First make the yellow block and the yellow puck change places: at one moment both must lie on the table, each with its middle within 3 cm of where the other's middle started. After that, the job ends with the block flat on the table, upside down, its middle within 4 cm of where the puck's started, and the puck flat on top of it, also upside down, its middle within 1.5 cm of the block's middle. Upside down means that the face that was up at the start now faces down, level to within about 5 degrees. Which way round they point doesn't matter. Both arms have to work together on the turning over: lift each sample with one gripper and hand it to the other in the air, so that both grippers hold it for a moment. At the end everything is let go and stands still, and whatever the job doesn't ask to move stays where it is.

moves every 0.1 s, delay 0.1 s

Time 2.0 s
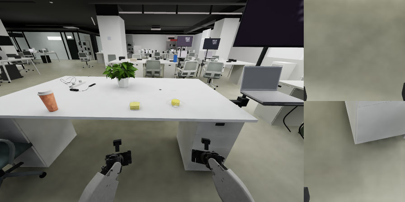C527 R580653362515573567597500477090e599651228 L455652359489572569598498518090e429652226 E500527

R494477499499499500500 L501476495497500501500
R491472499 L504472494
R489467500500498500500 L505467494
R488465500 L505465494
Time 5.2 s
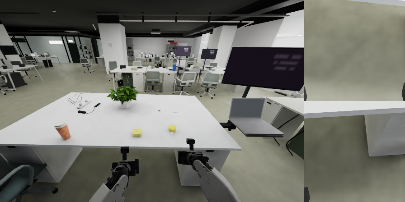C527 R558651363505573568600500492090e596650233 L467652349494572569599499510090e431651218 E500527

R498499500 L500499498
L500501498
L499501498
L499501498
hold
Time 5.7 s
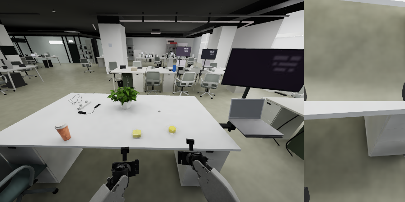C527 R554655362505573568600500492090e593653233 L463656347493572569599499511090e428654216 E500527

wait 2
L500498500
R500498500 L500498500
L500498500
R500498500 L500498500
R500498500 B505500500
R500498500 B510500500
B515500500
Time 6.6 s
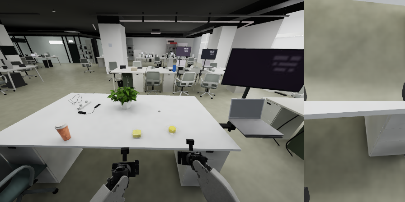C527 R554656362505573568600500492090e593653233 L463656347493573568599499511090e428654216 E500527

R500498500 L500498500 B518500500
L500498500 B520500500
R501498500 L500498500 B520500500
R500498500 L500498500 B520500500
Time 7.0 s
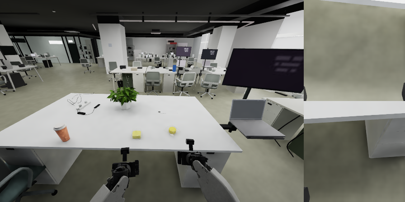C527 R557656363505573568600500493090e598653233 L467657347492573568599499512090e432655215 E500527

L500498500 B520500500
B520500500
L500498500 B520501500
L500498500 B519501500
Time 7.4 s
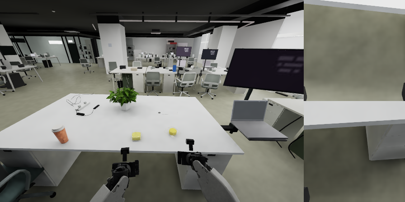C526 R554656363507573568600500490090e590653233 L463656349494573568600499509090e425654219 E500527

L500498500 B519501500
L500498500 B519501500
L500498500 B520501500
L500498500 B520501500
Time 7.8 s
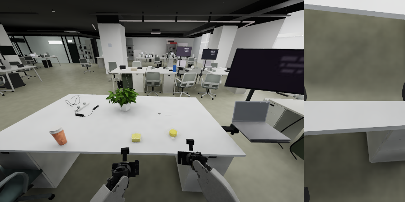C527 R556657363505573568600500493090e596654234 L466658347492573568599499512090e431655216 E500527

L500498500 B520501500
L500498500 B520500500
L500498500 B520500500
L500498500 B520501500
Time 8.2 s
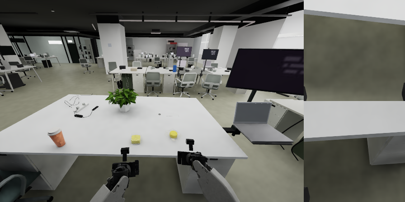C527 R559656362505573568600500493090e599653233 L469657346492573568599499512090e434655215 E500527

B520501500
L500498500 B520501500
L500498500 B519501500
L500498500 B519501500
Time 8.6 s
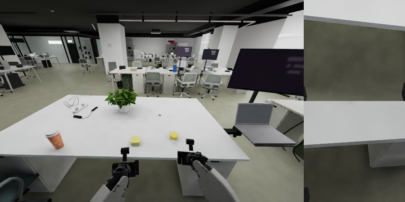C527 R558655363506573568600500491090e595652233 L467655349494573568600499510090e430653218 E500527

L500498500 B519501500
B520501500
L500498500 B520501500
L500498500 B520501500
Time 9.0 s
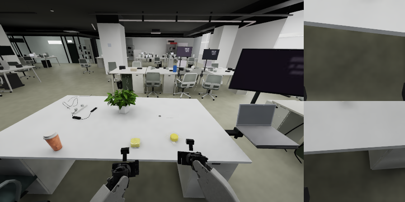C527 R552657362506573568600500491090e590654232 L462658348494573568600499510090e425656217 E500527

R500498500 B520501500
L500498500 B520501500
L500498500 B520501500
B519501500
